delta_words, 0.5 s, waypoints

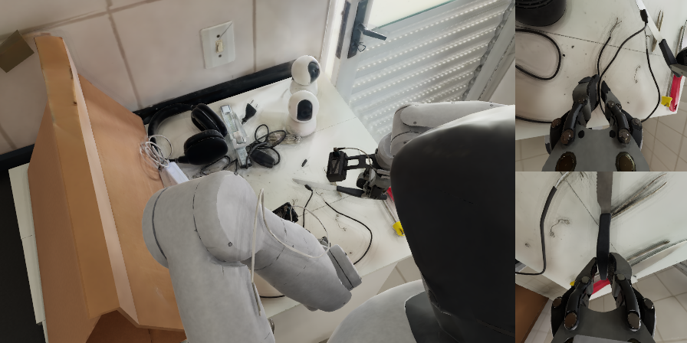R 257 919 550, -17 98 4, 19 -1 98, 18. L 108 921 415, -3 80 60, 84 -31 45, 2. Camera 956, 0 83 55, 100 0 0

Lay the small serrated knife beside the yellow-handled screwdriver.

R right 2 near 11 cw 21 close 18 L right 1 down 5 away 1 tipnear 4 tipleft 3 close 2
